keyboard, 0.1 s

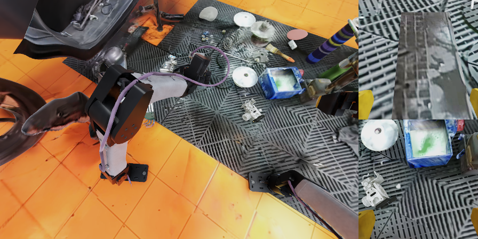R 471 341 163, 0 80 60, 100 2 -2, 93. L 69 512 409, 21 63 75, 97 -5 -23, 93. Camera 574, -3 95 30, 100 3 0

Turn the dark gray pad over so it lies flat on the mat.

-
